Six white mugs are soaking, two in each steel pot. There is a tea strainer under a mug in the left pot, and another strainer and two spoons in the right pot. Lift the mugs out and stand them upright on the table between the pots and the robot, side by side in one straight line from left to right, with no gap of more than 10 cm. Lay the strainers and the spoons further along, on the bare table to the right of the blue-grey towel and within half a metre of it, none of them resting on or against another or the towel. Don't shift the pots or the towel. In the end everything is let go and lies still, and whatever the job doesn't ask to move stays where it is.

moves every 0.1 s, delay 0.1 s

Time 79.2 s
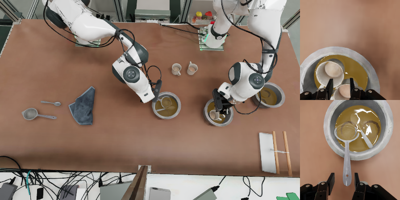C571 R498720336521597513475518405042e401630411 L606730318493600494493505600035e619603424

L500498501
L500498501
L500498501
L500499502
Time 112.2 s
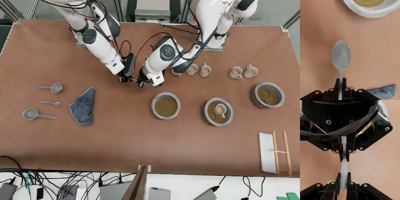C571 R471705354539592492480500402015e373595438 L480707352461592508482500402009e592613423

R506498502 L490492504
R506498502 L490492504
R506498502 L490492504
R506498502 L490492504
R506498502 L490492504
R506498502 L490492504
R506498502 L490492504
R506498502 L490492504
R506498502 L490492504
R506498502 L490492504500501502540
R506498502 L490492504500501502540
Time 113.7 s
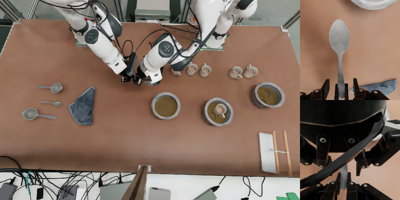C571 R474705355541591492481500402015e374595437 L477704354459591507480499402048e592612424

R491499499 L516480493
R492499499 L522469493
R493499500 L531462493
R495499502 L537459492
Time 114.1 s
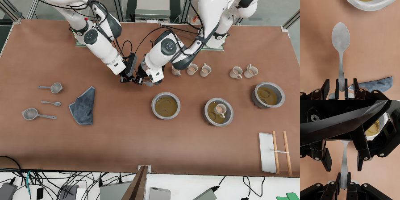C571 R473705354541591492480500402015e373595437 L479698353458591507481499402048e594610425

R490500503 L551469488501503496500
R484501503 L563482485501505495500
R469503502500499500490 L578500481501507493500
R457505502 L587514478501508492500
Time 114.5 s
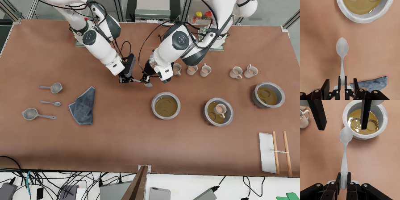C571 R471705353541591492479501402015e373595437 L491686348461592507480499402048e600605428

R438508501498500499490 L593525478501509491500
R426510501 L594529479501509491500
R413512501496501500490 L594530480501509491494
R406513501496501501490 L593529481500510491494
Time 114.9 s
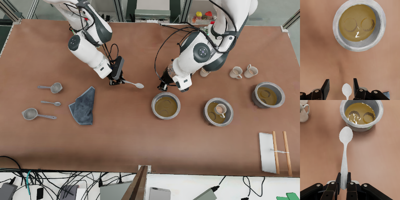C571 R456708351545589494479503402015e370593442 L516691340468594510474502403048e606603428

R402513502496501501490 L594528481500510490493
R402512502496501501490 L595528481500510489500
R403511501496501501490 L597528480500511488500
R405511500496501500490 L597528479500511489500
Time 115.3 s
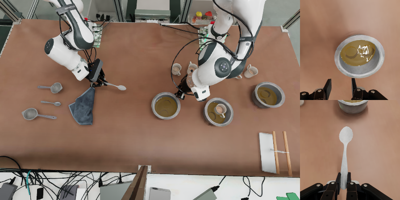C571 R427713350547588491478502402015e370590450 L541699333475596513467505406041e611603426

R407510500497501499490 L596529479501511489500
R409510499497501498490 L595531478501511489500
R410510498497501497490 L594533476502511489500
R412511498497500496490 L593534475502511489500
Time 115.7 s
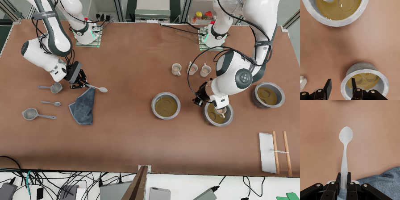C571 R398717348547588489477500403015e367589451 L567704326484598515461507408041e616603424

R414512497497500496490 L592536473503511489495
R415516496498500495490 L591535471503512489495
R415518493498499495490 L584538471504512489494
R414519490499498495490 L577541472504512489500
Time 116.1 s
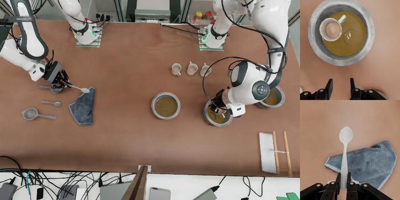C571 R369719348548586485474498404015e360590450 L593712320493598517454512412036e620606419

R413520488499498494490 L561545477504509491500
R413521486499498494490 L548547481503507493500
R412522486498498494490 L533542487502505495500
R412522486498498494490 L523537489501505496500
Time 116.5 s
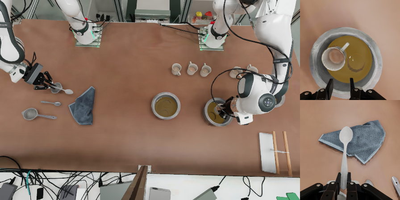C571 R342723346551585484472498404015e345594445 L609723315499598520451516415035e623612413

R411522486498498494490 L517525492501505496500
R411522486498498494490 L515515493500504496500
R410523486498497495490e443546475 L514509493500504496500
R410524486498497495490e444551475 L514507493500504496500
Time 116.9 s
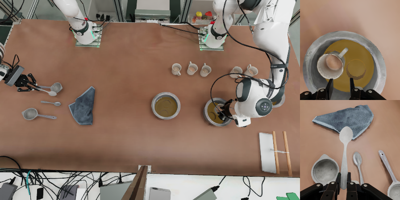C571 R314727344554582482471498404015e329602440 L610729314499598520450517415035e623615410

R409525486498497495490 L514507494500504496500
R409527485499497496490 L514508495500504496500
R415534485499498496490 L512508496501503497500
R419540486498498496490 L508507497501502498500
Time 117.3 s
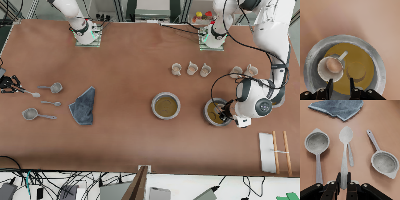C571 R287731342557580480470498405015e315615435 L612729313502598520449518416035e623615409

R437548488499497497490 L505505498
R452554490499497498490 L502502499
R472551491499496499490
R486544493500496500490 L500497502
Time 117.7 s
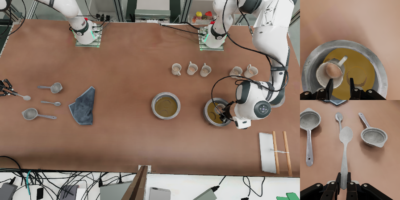C571 R268742340560577478469497405015e304633431 L614732312503598520448519417035e623617408

R494535495500496500490 L500497503
R498528496500496501490 L500497503
R500519497500496502490 L500498503
R501514497501496502490 L500498502
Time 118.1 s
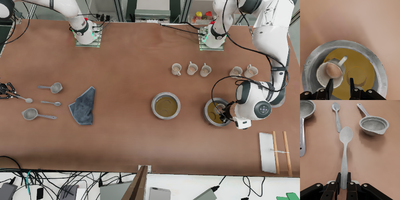C571 R265751339561576478469497405015e300642429 L614731312503598520448519417035e623617408

R501511498501496502490 L500498502
R501510498501496502490 L500498502
R501510499501496502490 L500498502
R501511499501496502490 L500498502
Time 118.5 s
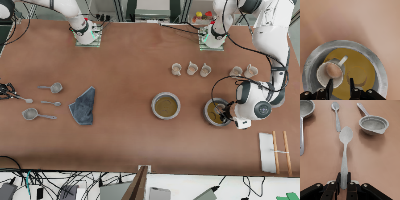C571 R265751339561576478469497405015e300643429 L614731312503598521448519417035e623617408

R501510499501497501490 L500498502
R501508499 L500498502
R500505500 L500499502
hold
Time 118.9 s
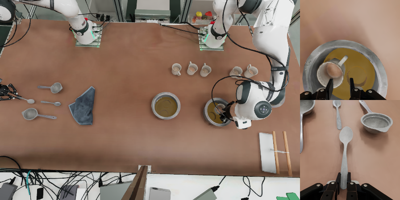C571 R266754338560577480472498404015e300645428 L614731312503598520448519417035e623617408

R499498501
R499497501
R500497501
R501498501
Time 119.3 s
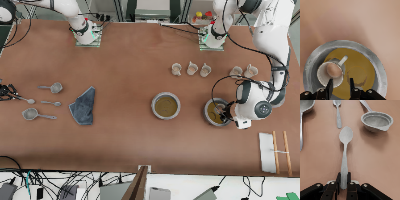C571 R265754338560577480472498404015e300646427 L614731312503598520448519417035e624617408

R501499501
R501499501
R501499501
R501499501
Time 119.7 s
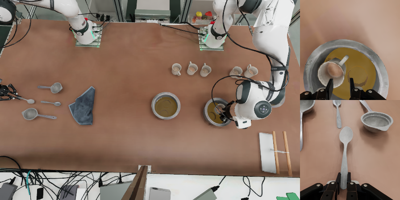C571 R265754338560577480472498404015e300646427 L614731313503598521448519417035e624617408

R501499501
R501499501
R501499501
R501499501
R501499501500500500515 L499506499499502501500
R502499501500500500515 L498511500499504501500
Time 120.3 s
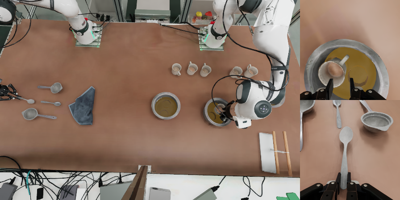C571 R265754338560577480472498404015e300646427 L614731313503598521448519417035e624617408

R502500501500500500515 L498518502499506501500
R502500501500500500508 L498524504500507501500
R501493501 L498527504500506500500
R500486501 L498528503500504500500
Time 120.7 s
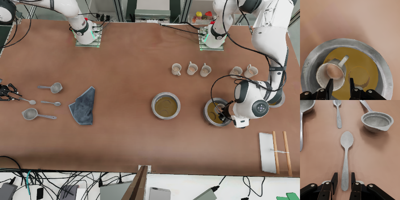C571 R266755339560577481472498404030e300645427 L614735314503598520444518419035e624617408

R500472501500500500506 L499529501
R501460501500500500506 L499529499
R501445501500500500517 L499528498
R502434501500501500512 L499526497
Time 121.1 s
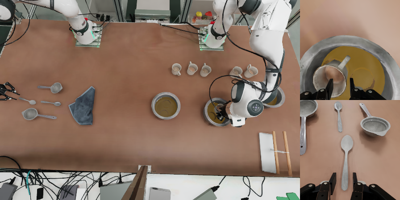C571 R265748339560578481473497404035e301642428 L614741317504598520443519420035e623617408

R503427501501502499523 L499520496500501500466
R504424501501503499513 L499515495500501500466
R505433500501503499519 L499510494499501500467
R505443499500503499511 L499508494500501500485
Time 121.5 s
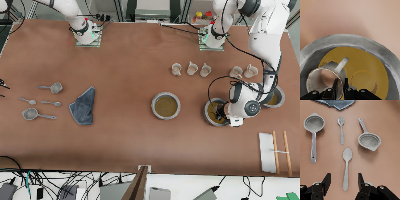C571 R264727339560578482475497403057e304633431 L614745317504598520443518420011e623619406

R505459498500503498510 L500508496500501500493
R505471497500503498500 L500507495500501500493
R504484497500503497500 L500500495500501500493
R504491496499503497500 L500494495
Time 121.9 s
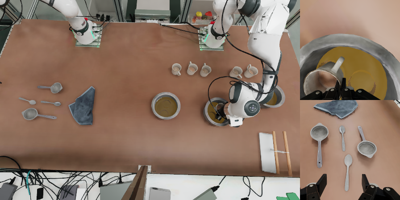C571 R265714340559579482475497403069e307627433 L614745317504598520442518420007e623619406

R503495495499503497500 L500484495
R503496494499503497500 L500474495
R503496494499503497500 L500458496
R503496494499503498500 L500445499
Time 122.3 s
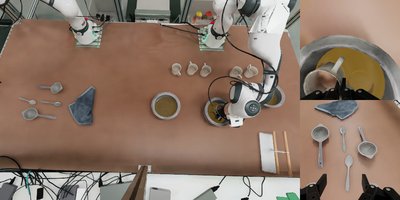C571 R265713340559579483475498403069e307626433 L614744316504598519442518420007e623618407

R502496494499503498500 L500437501
R502497495499503498500 L500436502
R501498496 L499446503
R500500498 L499458504
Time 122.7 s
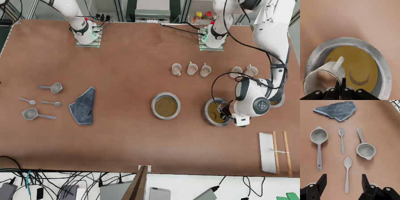C571 R266712339560578481473498404069e307626433 L614729315504598519442518420007e624614411

L499473504
L498484504
L498490503
L498491503
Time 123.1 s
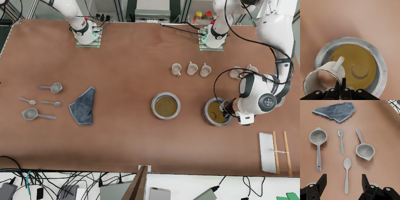C571 R266712339561577481472498404069e307626433 L615723315504598519442518420007e624611413

L498491503
L498491502
L498491501
L498492501
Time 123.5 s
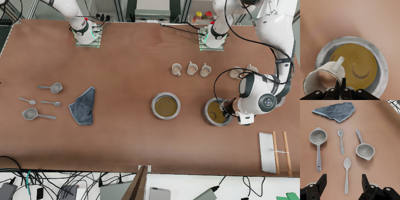C571 R266712339560577480472498404069e307626433 L615723316504598519442518421007e624611413

L498494501
L498497501
L498499501
L498501501
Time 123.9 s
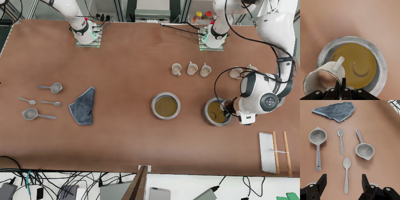C571 R266713339560577480472498404069e307626433 L614720316504598520442518421007e624611414

L498502501
L498502501
L499502501
L499502501
L499502501
L499502501
L499502501
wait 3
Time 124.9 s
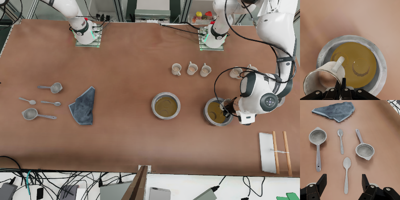C571 R266712339560577480472498404069e307626433 L614721316504598520442518421007e624611414

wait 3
L501495502
L502489505
L504486521
L507483536499501500493
L511483559498502500493
L514485575496502500493
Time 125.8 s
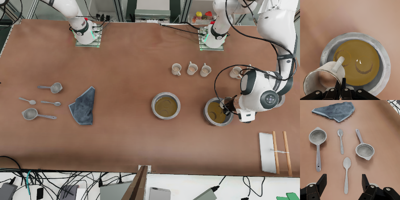C571 R266712339560577480472498404069e307626433 L614719320504598520441519421007e624607418

L517488591496502500493
L519491602495503500493
L519492606495503500493
L519493607494503500493
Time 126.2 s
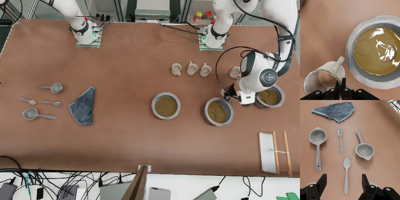C571 R266712339560577480472498404069e307626433 L618717343505598519439518423007e625596436

L518498603494503500493
L517502598494503500493
L515516583494503500493
L513527568494503500493
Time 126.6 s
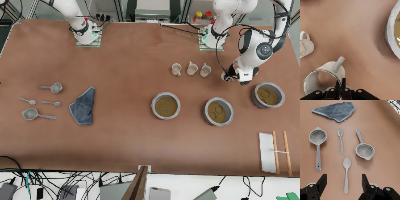C571 R266712339560577480472498404069e307626433 L622719373505598517437516424007e626589461

L510541547495502500493
L507551530496501500493
L505549514497501500493
L504546503
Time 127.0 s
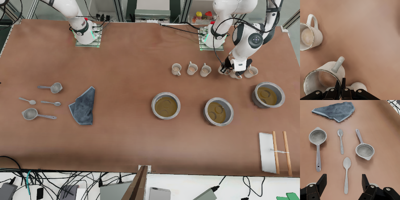C571 R266712339560577480472498404069e307626433 L624731389505599512436513424007e627588470

L504537496
L503531492
L503526491
L503522491
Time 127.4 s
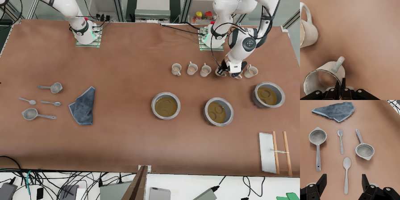C571 R266712339560577480472498404069e307626433 L624742391504599512436512424007e626588462

L504514491500501499523
L504508490500501499523
L504504490499501499523
L504503490499501499510
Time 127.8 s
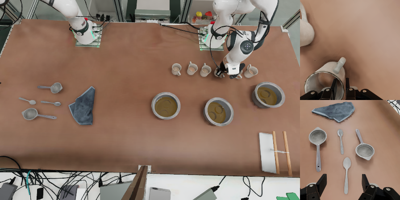C571 R266712339560577480472498404069e307626433 L624746391504599512436512424025e626589456

L504496492
L503490494
L503476494
L503463494
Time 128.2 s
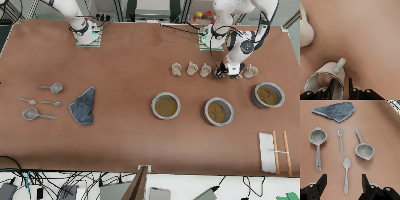C571 R266712339560577480472498404069e307626433 L624746391504599512436512424030e626589457

L503444495499501499515
L503429495498502499515
L503421497498501499527
L502417499497501499514
